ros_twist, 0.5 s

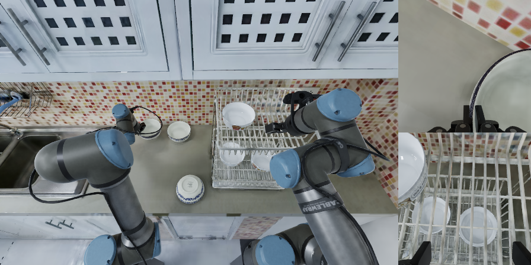R 374 -355 427, 49 2 -87, 3 -100 -1, 88. L 654 346 80, 34 4 -94, 48 -87 14, 8. Camera -80 -60 983, 63 2 -78, 1 -100 -2

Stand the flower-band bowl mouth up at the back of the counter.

right_twist: {linear: {x: 0.000, y: 0.000, z: 0.000}, angular: {x: 0.00, y: 0.00, z: 0.00}}
right_gripper: {position: 0.088}
left_twist: {linear: {x: 0.000, y: 0.002, z: -0.010}, angular: {x: 0.00, y: 0.01, z: 0.01}}
left_gripper: {position: 0.000}
